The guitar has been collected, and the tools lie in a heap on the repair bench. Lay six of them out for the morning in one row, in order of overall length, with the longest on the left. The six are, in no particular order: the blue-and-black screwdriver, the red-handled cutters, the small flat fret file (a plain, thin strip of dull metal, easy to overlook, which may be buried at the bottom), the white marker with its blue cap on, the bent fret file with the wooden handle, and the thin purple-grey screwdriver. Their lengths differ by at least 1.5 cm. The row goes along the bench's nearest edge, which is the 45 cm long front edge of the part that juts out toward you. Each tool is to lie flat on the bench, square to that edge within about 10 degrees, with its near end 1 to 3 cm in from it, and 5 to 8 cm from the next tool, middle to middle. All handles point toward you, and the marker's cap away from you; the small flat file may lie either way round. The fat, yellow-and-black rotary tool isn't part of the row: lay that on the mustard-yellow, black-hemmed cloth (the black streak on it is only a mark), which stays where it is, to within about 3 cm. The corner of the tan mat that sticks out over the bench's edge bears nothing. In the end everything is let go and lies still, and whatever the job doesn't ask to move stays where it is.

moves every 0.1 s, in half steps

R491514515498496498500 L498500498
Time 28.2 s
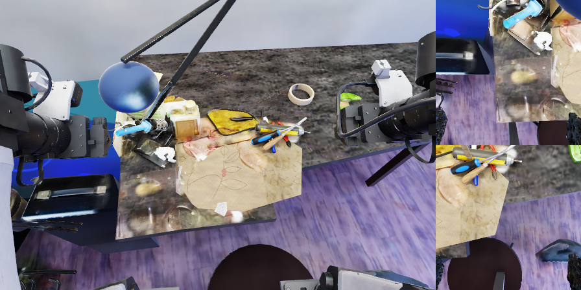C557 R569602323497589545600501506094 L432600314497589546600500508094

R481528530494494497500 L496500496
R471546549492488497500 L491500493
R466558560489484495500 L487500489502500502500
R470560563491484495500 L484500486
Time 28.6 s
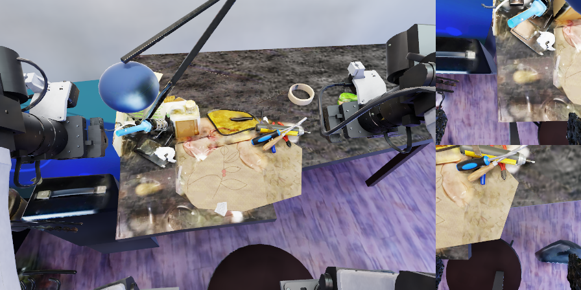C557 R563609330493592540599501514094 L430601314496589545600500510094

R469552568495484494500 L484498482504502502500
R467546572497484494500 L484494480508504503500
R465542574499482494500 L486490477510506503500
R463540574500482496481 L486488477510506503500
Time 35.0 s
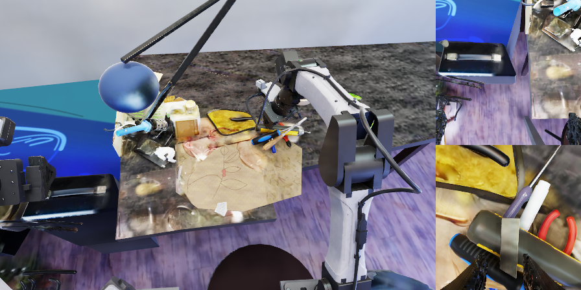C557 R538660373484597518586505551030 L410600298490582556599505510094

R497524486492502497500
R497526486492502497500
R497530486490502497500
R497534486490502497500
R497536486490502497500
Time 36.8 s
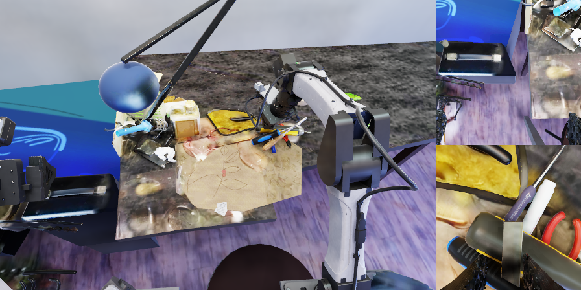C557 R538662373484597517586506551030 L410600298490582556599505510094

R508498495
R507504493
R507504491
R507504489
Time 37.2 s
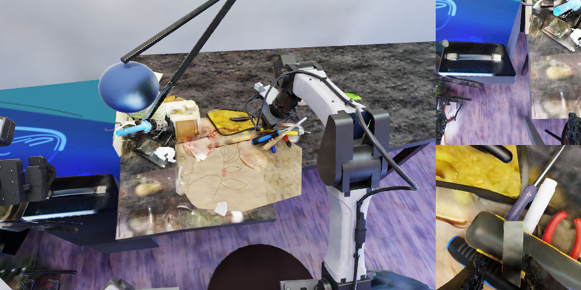C557 R538663372484597516586506551032 L410600298490582556599505510094

R505500493
R506498495
R506498495
R506498495
R506498495
R506498495
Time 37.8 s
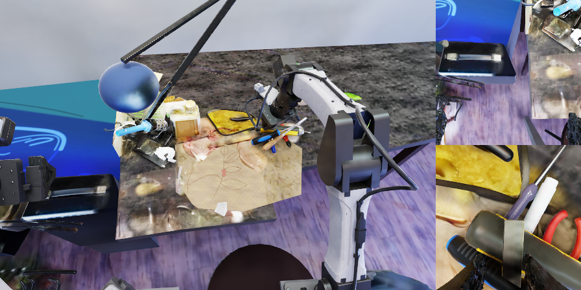C557 R538663372484597516586506551032 L410600298490582556599505510094

R506498495
R506498495
R504498496
R500498496
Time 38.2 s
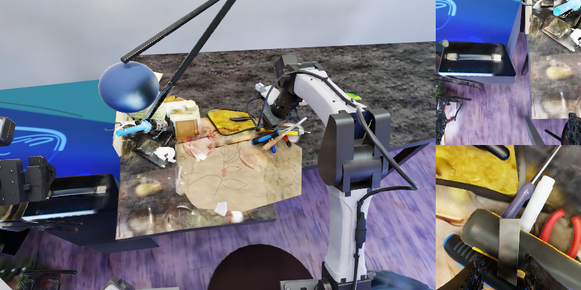C557 R539663372484597516586506551032 L410600298490582556599505510094

R498498496
R498496498
R498496498
R498496498
R498496500
R498496498
R498494500
R498494500
R498494500
R498494500
R498494500
R498494500
R498494500
R498498500498500500500
R498502498
R498506498
R498510498
R498514496
R498518496496500500500
R498520496
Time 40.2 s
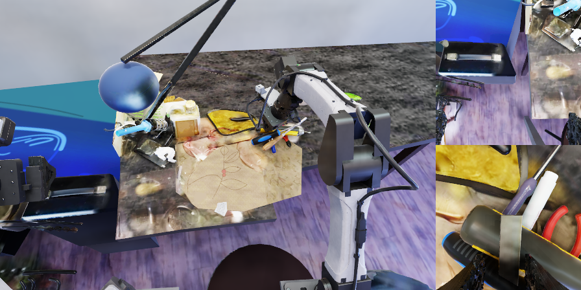C557 R539664372484598515586506551032 L410600298490582556599505510094

R500500500500500500500
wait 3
R500500502500500500495
R500502502500500500495
R498502502500500500490
R498502502502500500490
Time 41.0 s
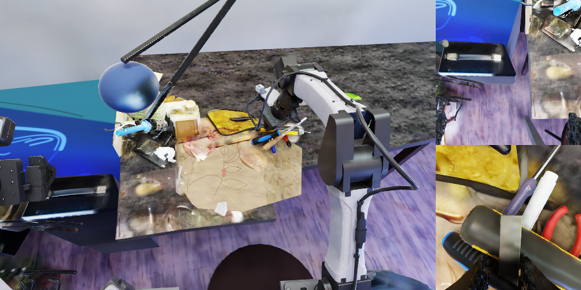C557 R539664372484598515586506551023 L410600298490582556599505510094

R498500502502500500490
R500502502500500500490
R500502500500500500491
R498502500500500500493
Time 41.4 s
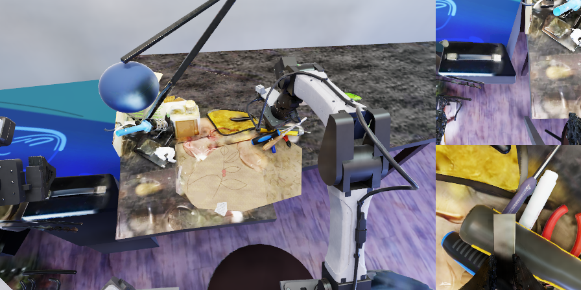C557 R539664372484598515586506551014 L410600298490582556599505510094

R498500500500500500493
R498500500500500500495
R500500500500500500505
hold
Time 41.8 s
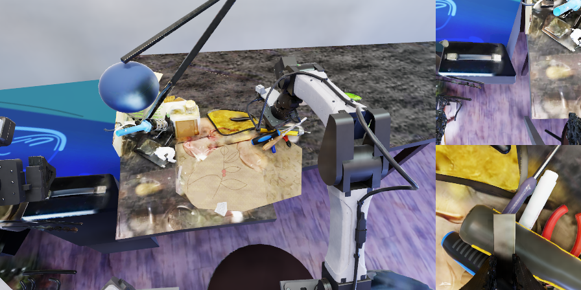C557 R539664372484598515586506551014 L410600298490582556599505510094

R498502502
R498504502
R498508502
R500500500
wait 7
R500472502
R498442504502500500500
R495396490506502499500
R491364473508504497500
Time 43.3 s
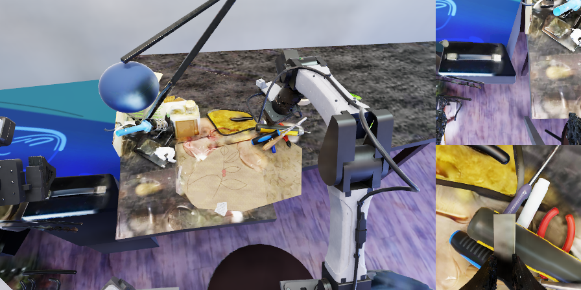C557 R539658372484597516586506551014 L410600298490582556599505510094

R486386437507508493500
R483406417511512491500
R478438404509514489500
R479466432509512491500
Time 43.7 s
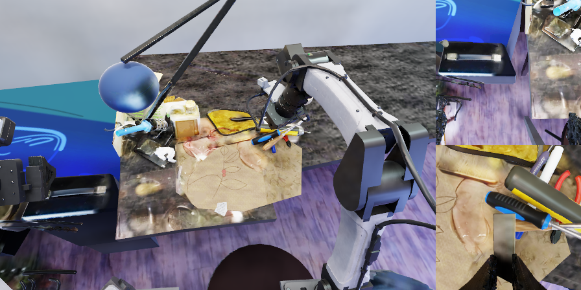C557 R536645357486598517587504549014 L410600298490582556599505510094

R483484449511514491500
R487494449513518491500
R485492433513520491500
R486480457516516494500
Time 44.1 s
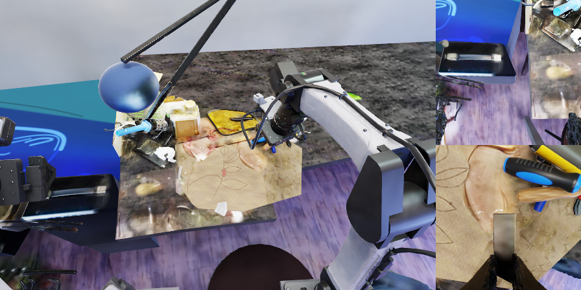C557 R534647344491598516589500546014 L410600298490582556599505510094

R486474461519516494500
R488480457517518494500
R485490433515520492500
R485484455514516495500
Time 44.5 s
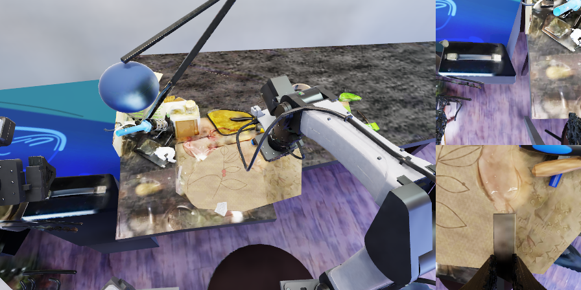C557 R532646334495598520591497542014 L410600298490582556599505510094

R488486457516518494500
R489492453516520494500
R489500433513520493500
R485506431516522494500
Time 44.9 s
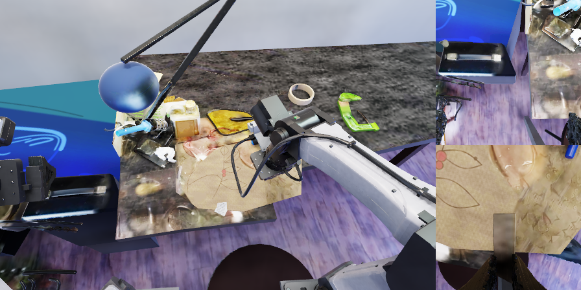C557 R529647322498598522593493537014 L410600298490582556599505510094

R486514441517524494500
R492518461516524494500
R493530473514526497500
R492538483516528500500
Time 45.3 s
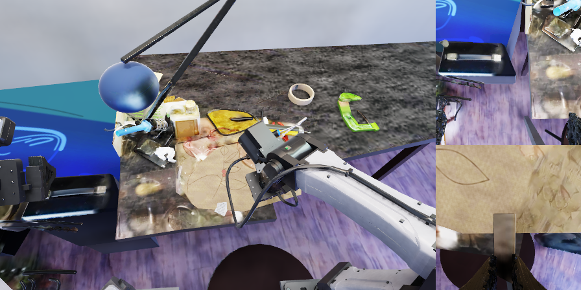C557 R528653312503597523595490531014 L410600298490582556599505510094

R494554484514528499500
R493560493512526499500
R493536509512522501500
R494538517512520499500
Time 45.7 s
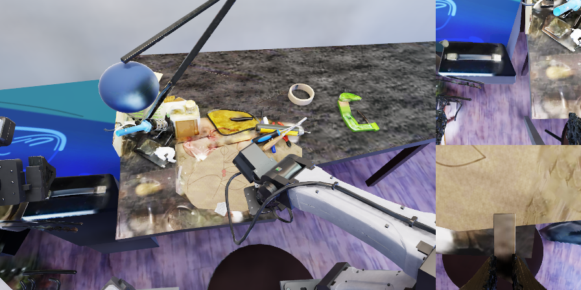C557 R527662308505597523597490522014 L410600298490582556599505510094

R494542517510518497500
R499540510508516495500
R499538510508512495500
R497530514510510497500
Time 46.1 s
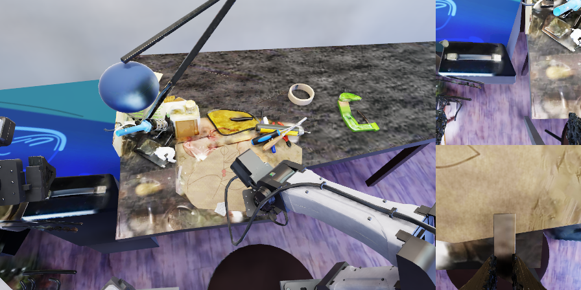C557 R527668308506597523598490517014 L410600298490582556599505510094

R497524514510508497500
R499524512508506497500
R499520512508504497500
R499522510506504497500
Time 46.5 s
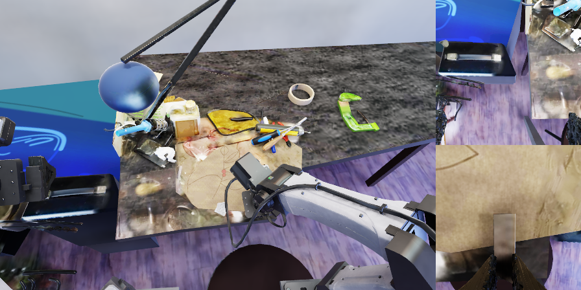C557 R527671308506597524598491515014 L410600298490582556599505510094

R501518510504504496500
R501518510
R501520508
R503520508504502498500
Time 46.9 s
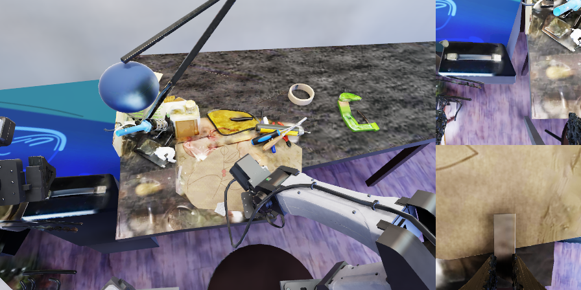C557 R527673308506597524598490515014 L410600298490582556599505510094

R503516506
R501510508
R499506506
R501506506
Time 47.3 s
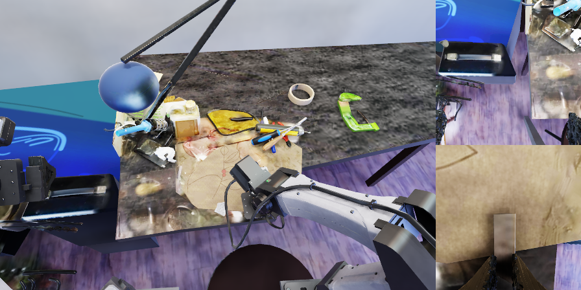C557 R527674308505597525598491515014 L410600298490582556599505510094

R500508504
R500508504
R502508504
R502508504
R502506502
R502506502
R502506502
R502508502
R502508502
R504506504
R504504504
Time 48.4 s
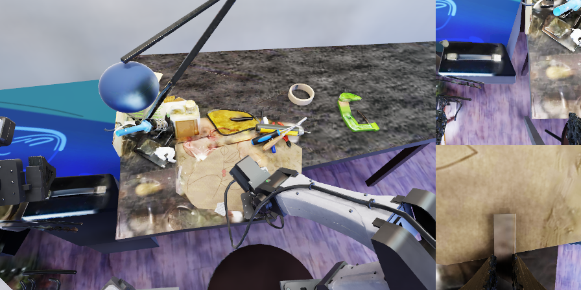C557 R527674309505597524598491515014 L410600298490582556599505510094

R502504504
R502504504
R502504504
R504504504
R502504504
R502504504
R502504504
R502504504
R504504504
R504502504
R505500506
R504500504
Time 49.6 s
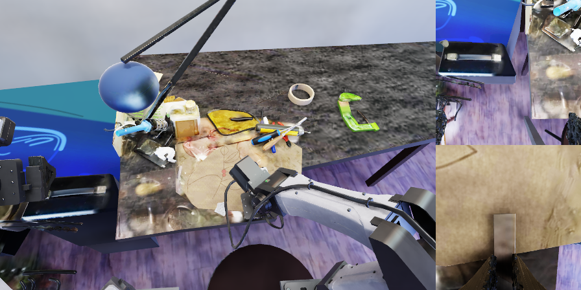C557 R527675309505597524598491515014 L410600298490582556599505510094

R504500504502502498514
R502500504502502498513
R504500504502502498509
R502500504
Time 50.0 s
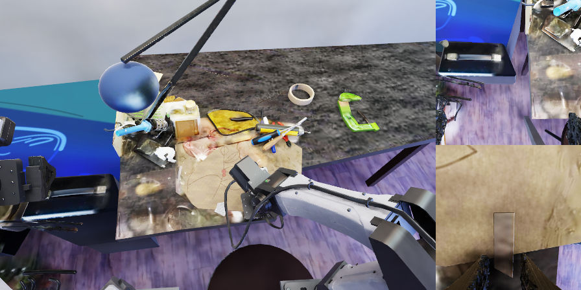C557 R527675309505597524598491515026 L410600298490582556599505510094

R502500504
R502500504
R499462510506502499500
R493424515508502503500
R490394521513508507500
R488374523515516511500
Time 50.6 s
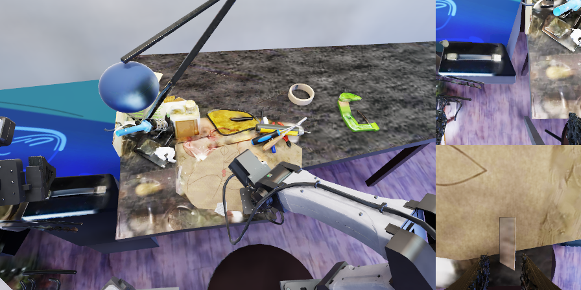C557 R525667311503596528599493514026 L410600298490582556599505510094

R502394518509530507509
R513422513502542500509
R520444520498550496505
R521454532499554494500
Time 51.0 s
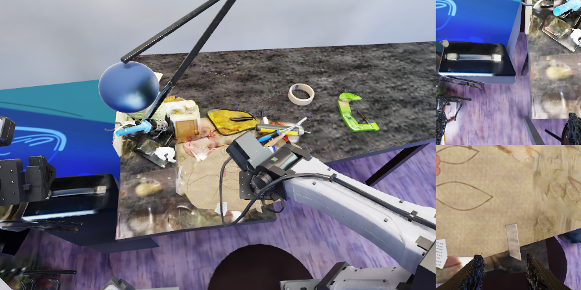C557 R523655316504595531600496496034 L410600298490582556599505510094

R517464547502558496500
R513470553506558495500
R512474557508558497500
R510478561510558499500
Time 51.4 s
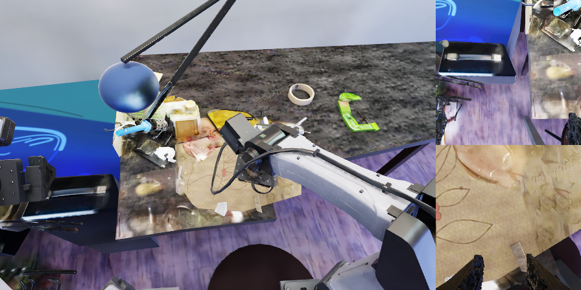C557 R523652324513595530595497470034 L410600298490582556599505510094

R510482563512558499500
R509484565514558499500
R509486565516558498500
R509486565516556500500
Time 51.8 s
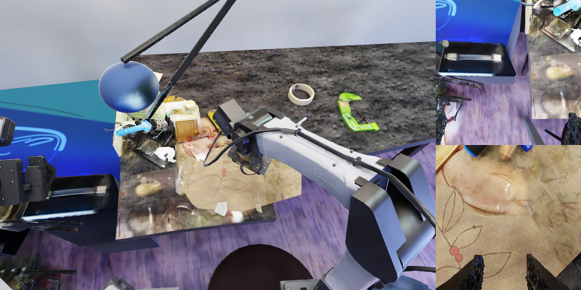C557 R522652335519593531584501446034 L410600298490582556599505510094

R511484565516556500500
R513484565518556500500
R513486565518556498500
R512488563518556498500
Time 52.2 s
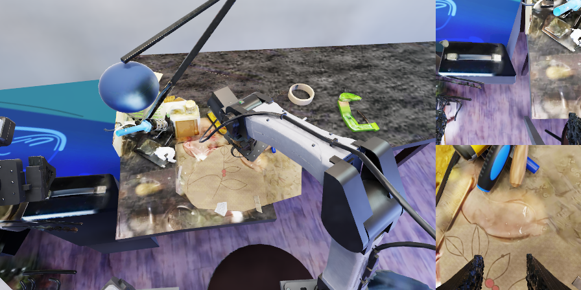C557 R521652346525591534568509427034 L410600298490582556599505510094

R512488563518556498500
R516488559518556500500
R517488551518556500500
R519490544518556500500
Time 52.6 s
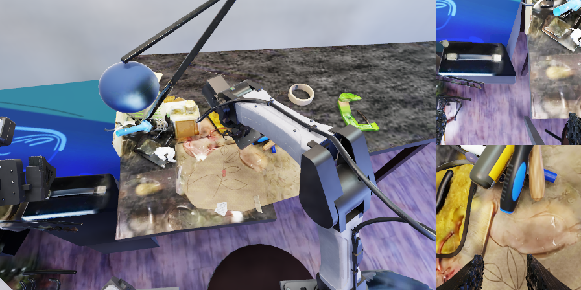C557 R520652356530589535547518414034 L410600298490582556599505510094

R518500534516548500500
R517510528514542501500
R519520512508528499500
R519522506504518498500
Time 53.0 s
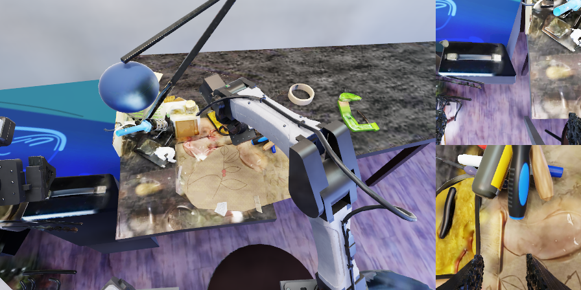C557 R520654360534588535531525408034 L410600298490582556599505510094

R516520500502510496500
R516522498499506494500
R516524498497504494500
R514522499497504494500
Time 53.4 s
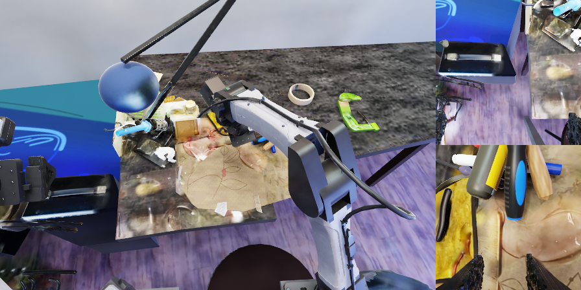C557 R520656359534588534529525408034 L410600298490582556599505510094

R514526497495502494500
R516528494495502494500
R516526494495502494500
R514520497495502494500
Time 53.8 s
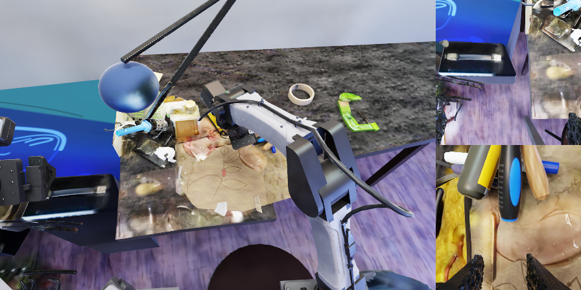C557 R521659359535588534529524407034 L410600298490582556599505510094

R510512499497502494500
R510510499497502494500
R512510499497502494500
R512510499497502494500
R512508499497502494500
R512508499497502494500
R512508499497502494500
R512508499497502494500
R512508499497502494500
R510508499
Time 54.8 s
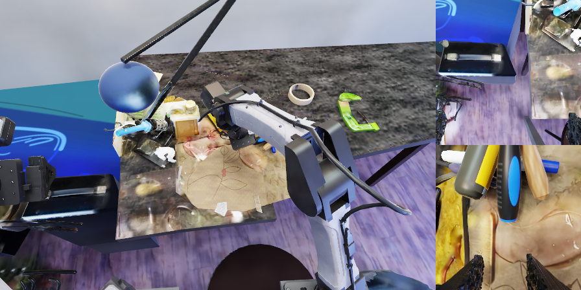C557 R521660359535588533529523407034 L410600298490582556599505510094

R510504499
R508500499
R508498499
R508498499
R506498499
R506498499
R506498497
R506498497
R506498499
R506498499
R506498497
R506498499
R506498499
R506498499
R510500501
R517502504499502494500
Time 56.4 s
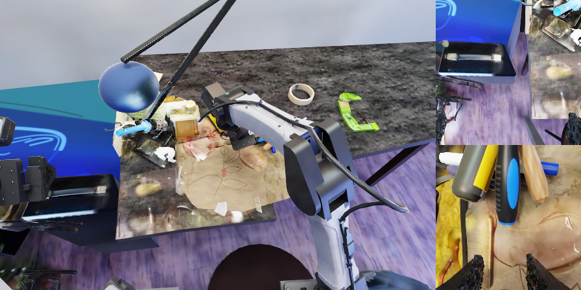C557 R522660359536587533529523407034 L410600298490582556599505510094

R519504506501504492500
R517504510501502490500
R513500513503502492500
R512492517505502493500
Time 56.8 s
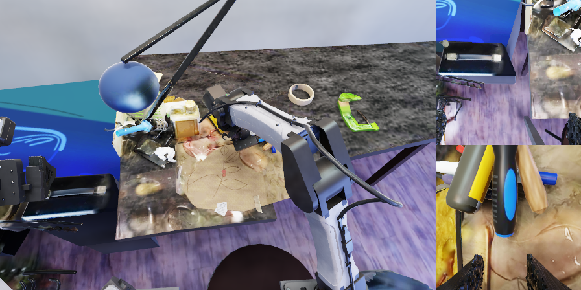C557 R524662360540586532529521407034 L410600298490582556599505510094

R508486517508502495500
R506486521508502497500
R504488524508502497500
R502488524508502499500
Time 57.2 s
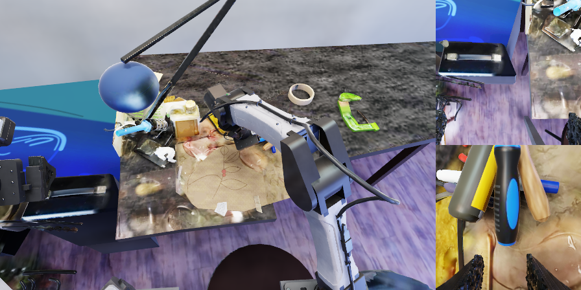C557 R526663361543585532528521406034 L410600298490582556599505510094

R504494520506502497500
R503496514
R503500512
R505502510504500500500
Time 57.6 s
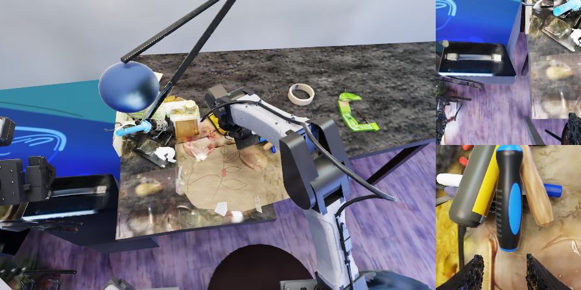C557 R526663362544584533528522406034 L410600298490582556599505510094

R507506507
R510512503500500496500
R510516501
R510518501
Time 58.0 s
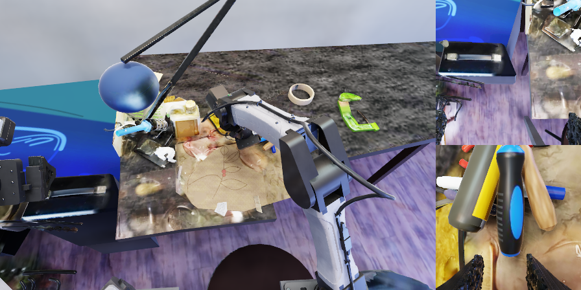C557 R527664362544584533527522406034 L410600298490582556599505510094

R512520499498498496500
R512518503
R511518505
R509516507
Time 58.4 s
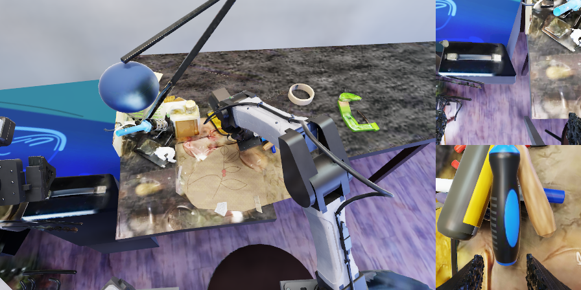C557 R529667362545584532526522406034 L410600298490582556599505510094

R509518505
R509518507
R509518505
R509518507
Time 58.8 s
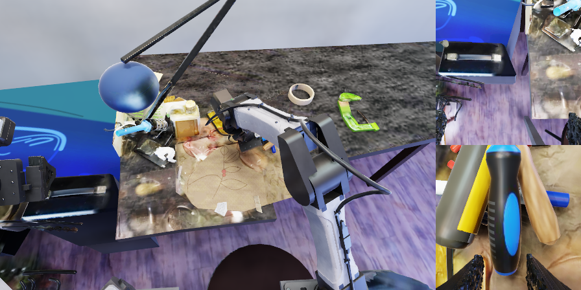C557 R530669363545584532526522406034 L410600298490582556599505510094

R509518507
R509516507
R509518505
R507520505498496500500
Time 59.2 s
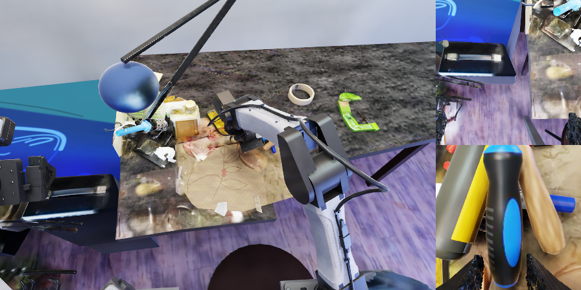C557 R531671364545583532526522406034 L410600298490582556599505510094

R504520504
R500522502496496500500
R498522498494496503500
R498518496494496503500
